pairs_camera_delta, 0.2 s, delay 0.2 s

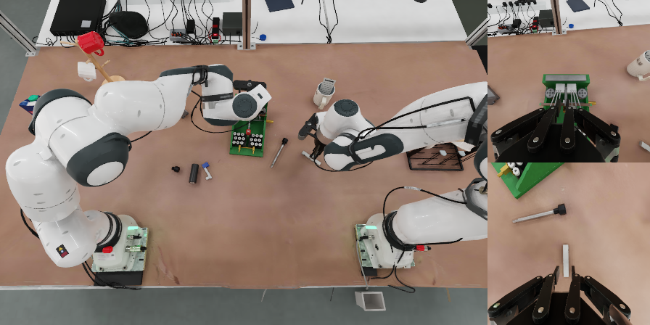R 311 -37 1071, 1 35 94, 62 -74 27, 30. L 24 -226 1049, 7 -19 98, 99 9 -5, 15. Camera 1054, -1 -35 -94

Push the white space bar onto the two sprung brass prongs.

R: position x=-2 y=+5 z=+14 grip=-1 | L: position x=+1 y=-1 z=+1 rotation rx=+0.1 ry=+0.1 rz=+0.1
